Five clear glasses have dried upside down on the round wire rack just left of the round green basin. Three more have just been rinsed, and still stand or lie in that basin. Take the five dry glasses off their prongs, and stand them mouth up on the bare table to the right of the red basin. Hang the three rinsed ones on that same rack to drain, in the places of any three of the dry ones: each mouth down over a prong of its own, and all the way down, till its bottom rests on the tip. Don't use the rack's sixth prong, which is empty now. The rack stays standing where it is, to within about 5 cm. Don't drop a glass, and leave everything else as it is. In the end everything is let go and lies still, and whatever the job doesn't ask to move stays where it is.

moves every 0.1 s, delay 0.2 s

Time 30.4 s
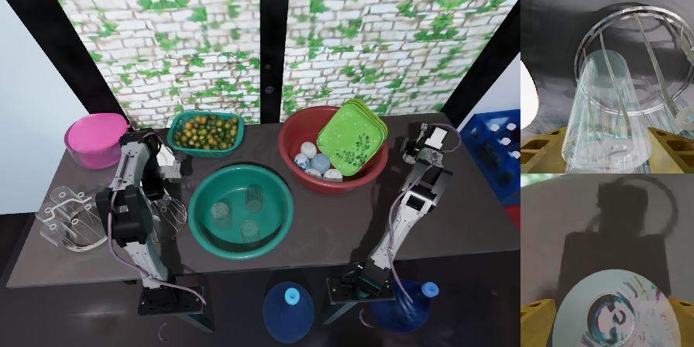C556 R659732443526569567593499464083 L400712378487598486535491407055

R499438474503503500500 L511445500510501510490
R498420472506505502500 L513431499514501513490
R501430483508504500500 L507441499514500511490
R498442484508506505500 L506442496517499511490
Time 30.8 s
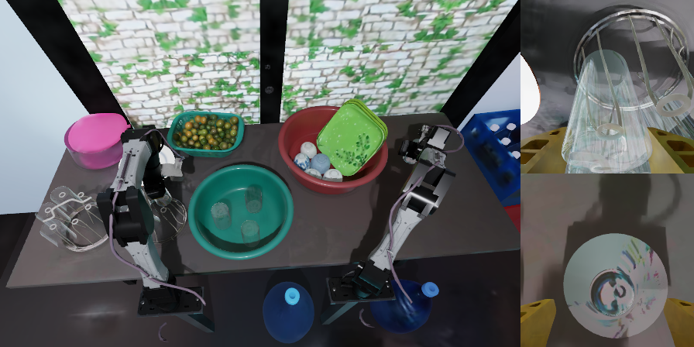C556 R656728436523574563593502464083 L402707378484598485535491407055

R493459480504507512500 L508444492517499512490
R486464476503509518500 L513444487518499513490
R485455478506510518500 L516443485519500512490
R479449481508509517500 L521444488522500506490
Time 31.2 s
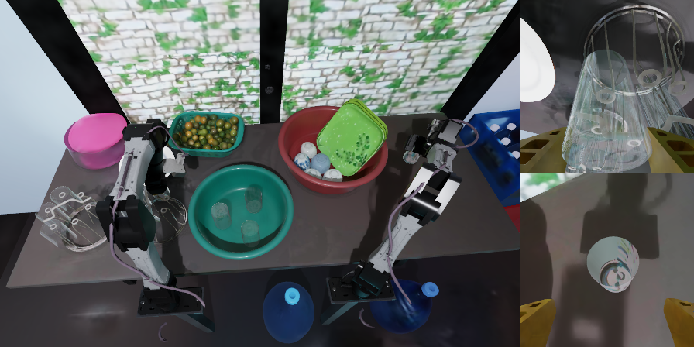C556 R653716428519575563591510460083 L406696376475596493536502407055

R474450483508509517500 L526447492522500501490
R469457486507507518500 L531453499522500494490
R465462489505506518500 L533457502520501490490
R474470494505505512500 L524465500516500491490
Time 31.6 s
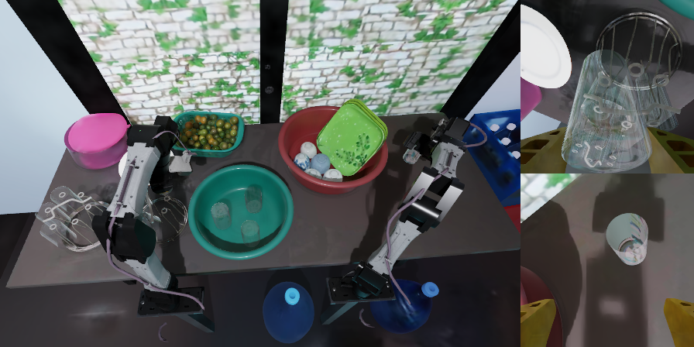C556 R646707421509577563584528453083 L414685373471595507534517407055

R472470494505505512500 L529470500514502488490
R467470492504504513500 L534472502513503485490
R462468490504504516500 L543474505512504482490
R460466491504504516500 L547476507511505480490
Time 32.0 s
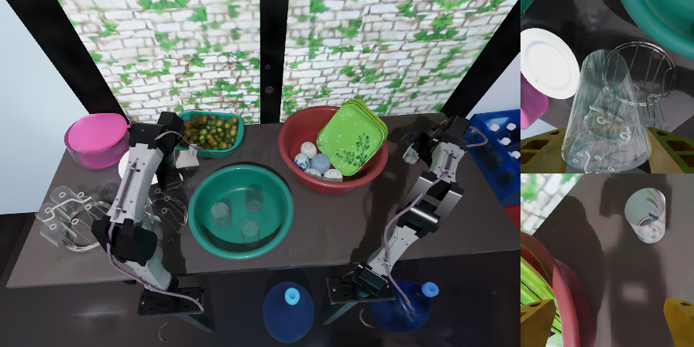C556 R638703416500578563575541449083 L422681374480597515535522409055

R459467491504504516500 L549480508509505479490
R458470491503504516500 L549484508506505479490
R457473491503504516500 L550487509504505478490
R457474491502504517500 L551488509503505478490
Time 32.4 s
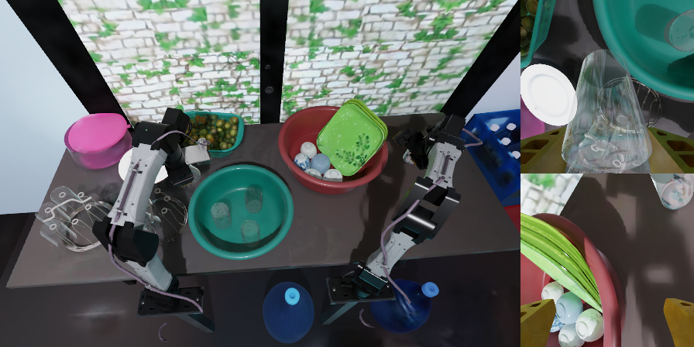C556 R625698412488577562565554446083 L435679376498598521535520409055

R457476491502504517500 L551488508503505478490
R457477491501504517500 L552487507502506478490
R457478490501503517511 L552487506501506477490
R456479491501503517511 L552487507500506477490
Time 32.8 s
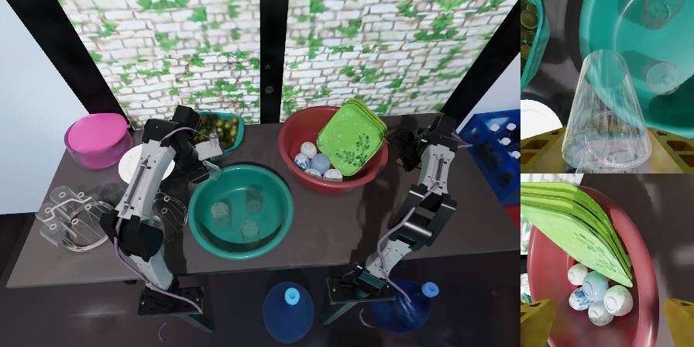C556 R612695409476575562553563444083 L448681380518597519535511407055

R457480491500502517505 L553487506499506477490
R456480492500502517500 L553486506499506477490
R457481492500502517500 L554485505499506476490
R456483491500502517500 L553484504498506476490
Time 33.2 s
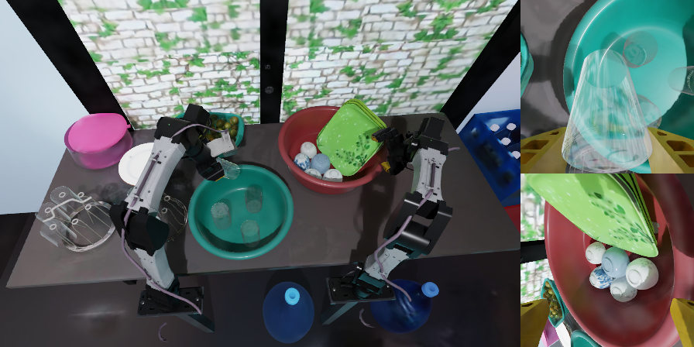C556 R598693405464571561541570442093 L461684383537592513533500406055

R457483492500501517500 L553483503497507476490
R457483492499501518500 L554483503497507476490
R457485493498501518500 L554482503497507476490
R456486492498500519500 L554481502497507475490
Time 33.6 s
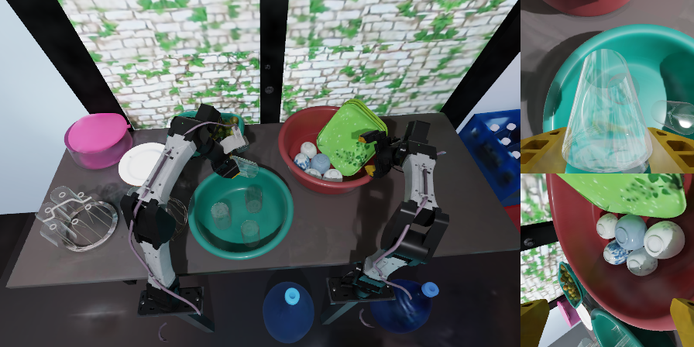C556 R584693402452566558528574439093 L475687387554584506529489405055

R456486492498500519500 L553480501496507475490
R457487492497500520500 L553480500495507475490
R456487492496499520500 L552481499494508476490
R456489491495498521500 L552480499495509476490
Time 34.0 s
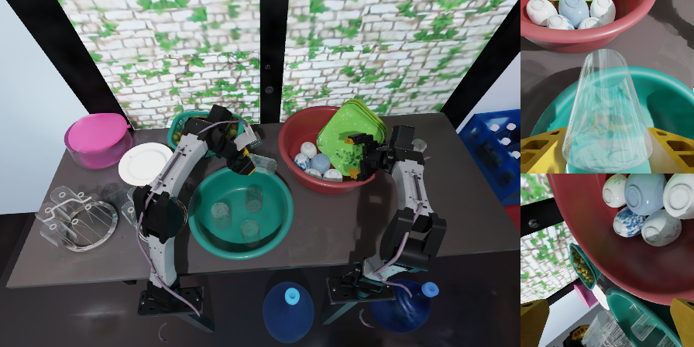C556 R570693399440558555515576437093 L489690391570572500522479405055

R470488494496499515500 L538476496497507481490
R473489494495499515500 L535474495497507482490
R475489497497499514500 L533472497499507482490
R473491495497498514500 L533474498499507482490
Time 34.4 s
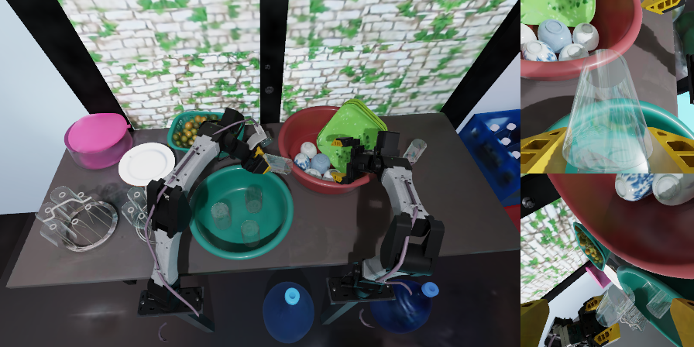C556 R558694397429549551503574433093 L501693393580559492514468406055

R481490496497499510500 L525476494499506486490
R484489497498499509500 L522475493500506488490
R485488499499499508500 L520474494501506488490
R485490498499499508500 L521477495501506488490
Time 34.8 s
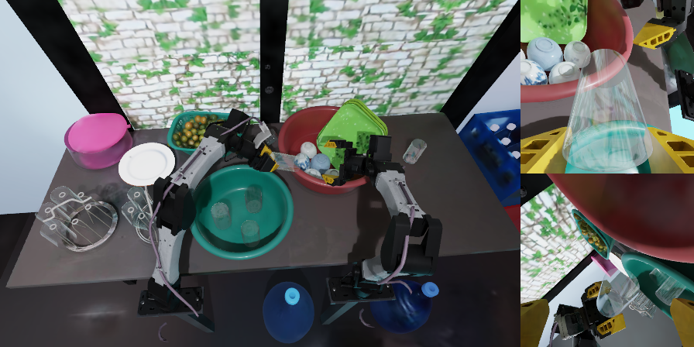C556 R551695396423543547496571429093 L508693395586550488508464407055

R487490498499499507500 L520478496501506489490
R488490498499499506500 L518478495501505490490
R488490499500499506500 L517476495502505490490
R488490499500499506500 L517475494502505490490
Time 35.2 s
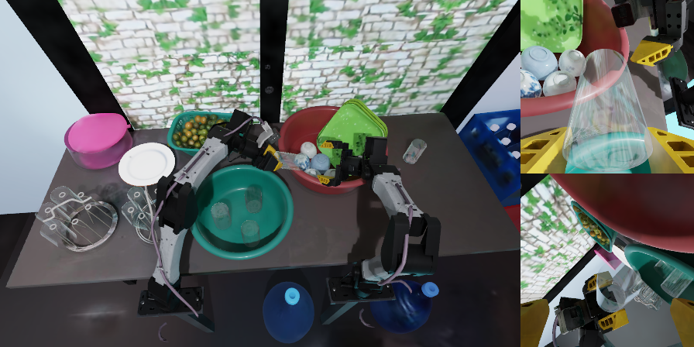C556 R547696395420538545492568428093 L511694396589544486505461408055

R489491499500499506500 L516477493502506491490
R492491500500500504500 L514479492502506492490
R495490500 L512479492502505493490
R497490501 L510475493504505493490
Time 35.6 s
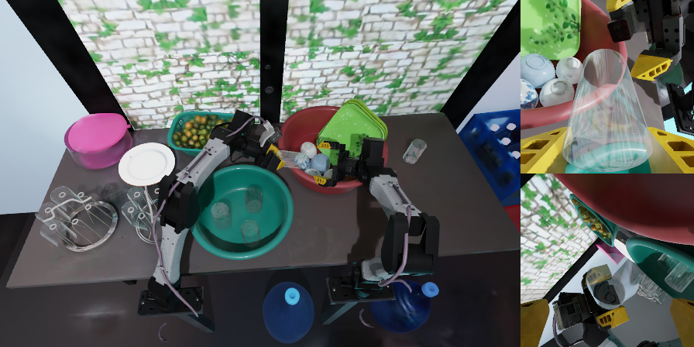C556 R544696395417534544489567427093 L514694397590540485503460408055

R498489501 L509474492504505494490
R498489501 L509474492505505494490
R498489501503499500500 L509474493505504494490
R498490501503499500500 L507478493504504495490
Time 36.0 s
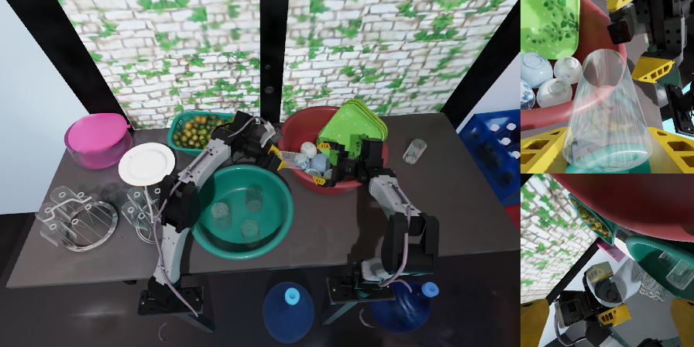C556 R544696395417534544487565425093 L514694397591539484502459409055

R498490502503500500500 L504482495503503496490
R499490502503500500500 L501486498503501497490
R500491502 L499493499
R501494503 L498496499
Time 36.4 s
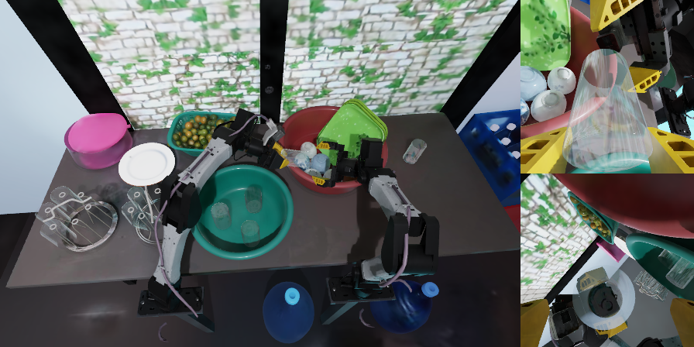C556 R543695394416534543488566426093 L517690395592536482497461408055

R501495503 L498497499
R501497502 L498497499
R501498502 L498497498
L498498498
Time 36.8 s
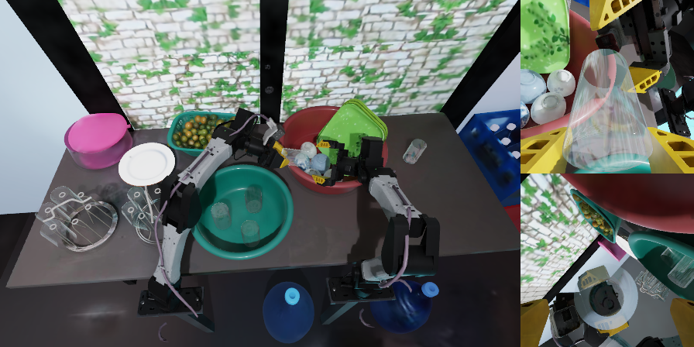C556 R543694395416533544488567427093 L517689396592535482496462408055

L498498498
hold
hold
L499502500
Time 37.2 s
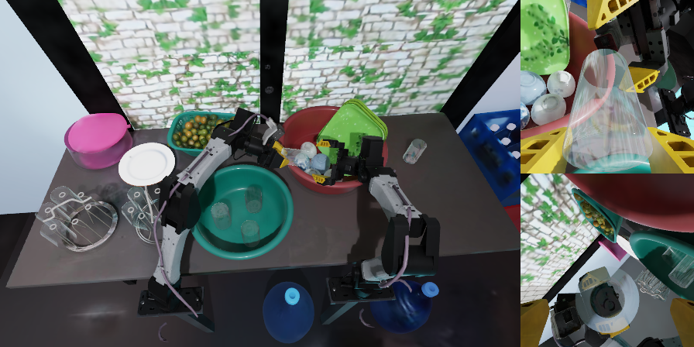C556 R543693395416533544488567427093 L517688395592535482496463407055

L500503501
hold
hold
hold
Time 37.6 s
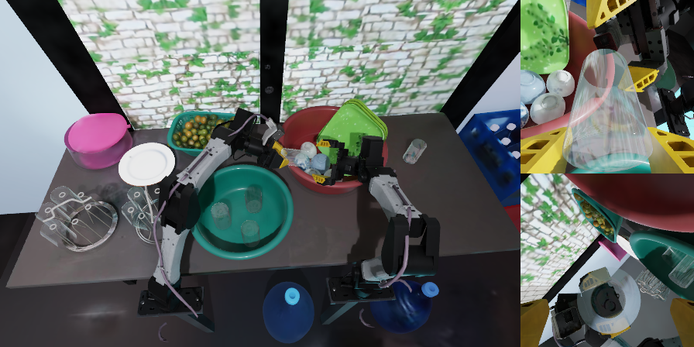C556 R543693395416533544488567427093 L517688395592535482496462407055

R490502504500500499493
R481503507500500499493
R477505508
R485509507495502499500
R489510507495503499500
R489509506497502498500
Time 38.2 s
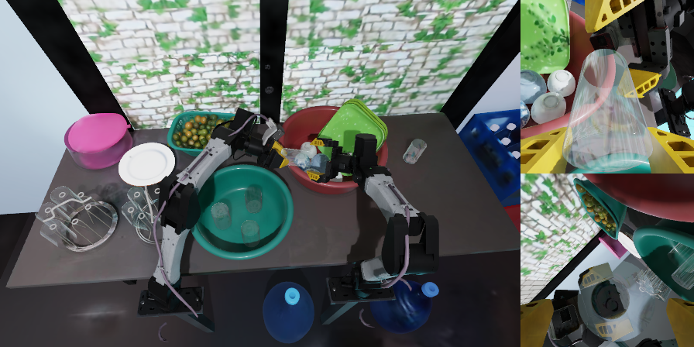C556 R537692396416531544489570429087 L517688395592535483497462407055

R488508505497501498500
R489508505497501499500
R490507505498502499500
R491508504497502499500
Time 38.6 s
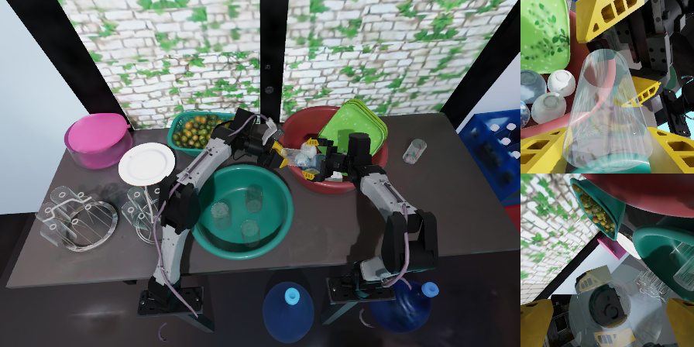C556 R534692397416532543490569429087 L517688395592535483497462407055

R491509503497502499500
R492509504497501498500
R495509503497501498500
R497509503497501499500
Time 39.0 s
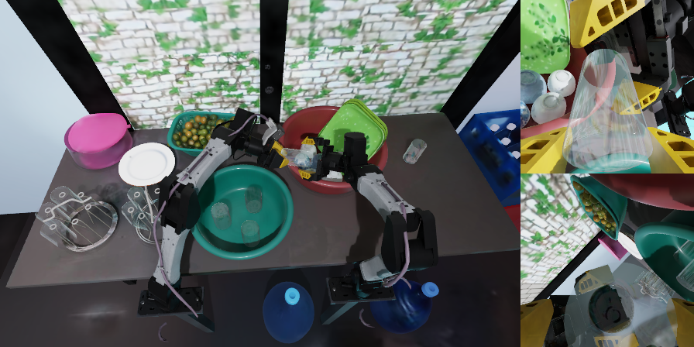C556 R531692398416532544490570429087 L517688395592535483497462407055

R499510502497501499500
R498510501497501499500
R498510501497501499500
R498510501497501499500
R499509501
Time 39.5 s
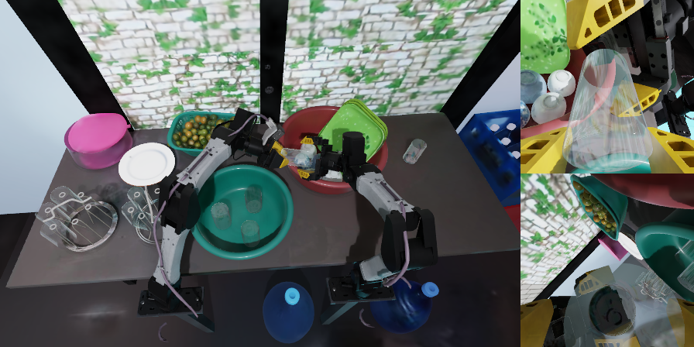C556 R530692398416532544490569429087 L517688395592535483497462407055

R500506501
R500504500
R500503499
R500503499
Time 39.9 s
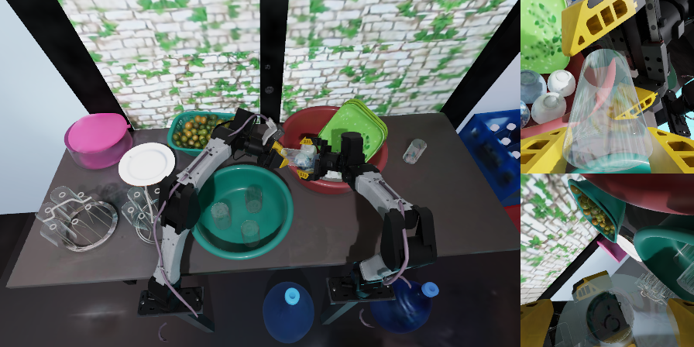C556 R530693399417534544489568428087 L517688395592535483497462407055

R500502499
R500502499
R500502499
R500502499
R500502499
R500502499
R500502499
R500502499
R500502499
R500502499
R500502499
R500502499
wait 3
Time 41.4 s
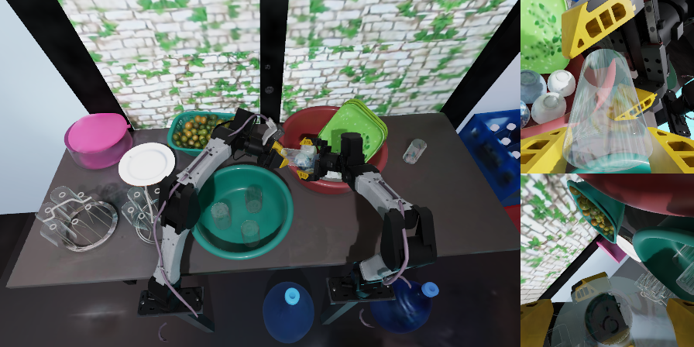C556 R530694399417534544489568427087 L517688395592535483497462407055

hold
R500500500500500500460
R500500500500500500460
R500500500500500500460
R500499500500500500460
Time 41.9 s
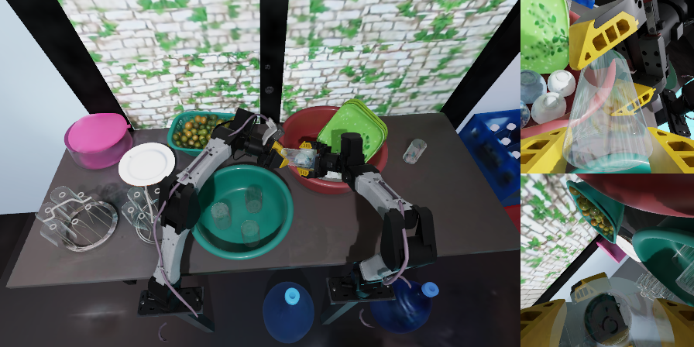C556 R530694398417534544489568427059 L517688395592535483497463407055

R500499500500500500460
R500499500500500500460
L499500500500500500530
L499499500500500500530
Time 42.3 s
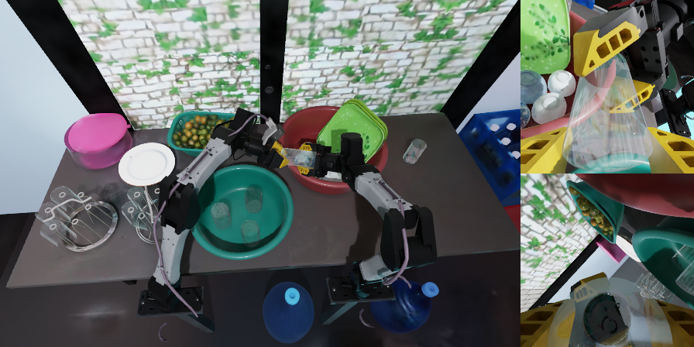C556 R530694398417534544489568427053 L517688395592535483497463407055

R504500501 L495498501500500500524
R507499501500501500490 L491496503
R521495500503502498490 L477496499500499502500
R533492498505503496490 L464496498501498504500
